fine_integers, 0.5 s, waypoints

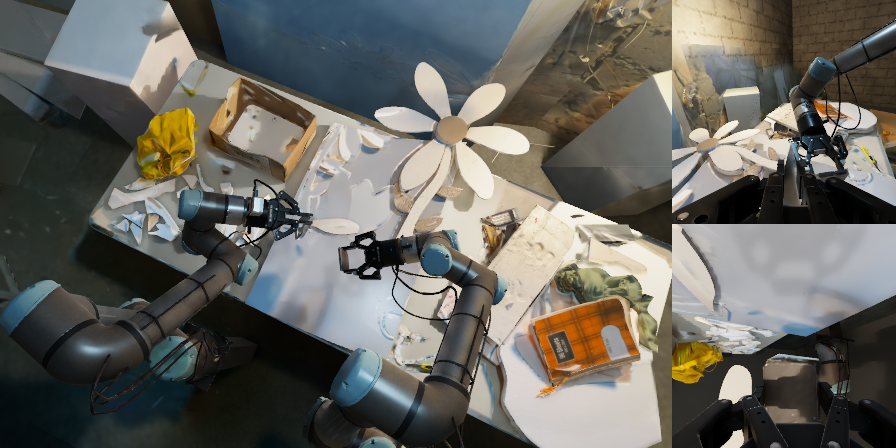R 445 -9 225, -48 81 -35, -87 -50 3, 63. L 480 123 358, 37 -84 -39, -92 -38 -7, 16. Camera 231 -69 1481, 23 10 -97, 42 -91 1
44480,-942,22481,-19003,11273,13466,6319,47993,12307,35768,18231,-12861,12690,1617

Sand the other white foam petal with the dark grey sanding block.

43393,-7743,24657,-24195,14555,6517,2329,59424,22614,33301,19866,-18630,7528,14
